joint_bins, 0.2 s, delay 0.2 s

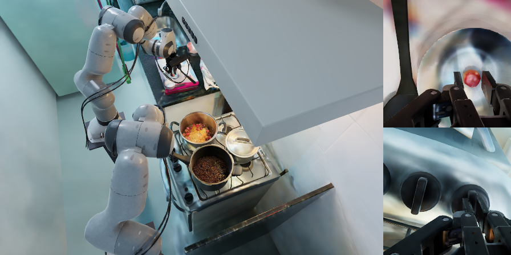R joints 53 40 13 -115 -57 151 99, 268 179 1, 30 -2 -95, -25 96 -10, 9. L joints 23 32 10 -120 -18 151 -59, 476 669 45, 2 -4 -100, -95 -31 0, 26. Camera 172 -550 1223, 19 52 -83, 94 -35 -1

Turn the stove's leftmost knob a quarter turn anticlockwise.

124 130 135 130 120 118 61 0 125 125 128 134 128 117 122 103
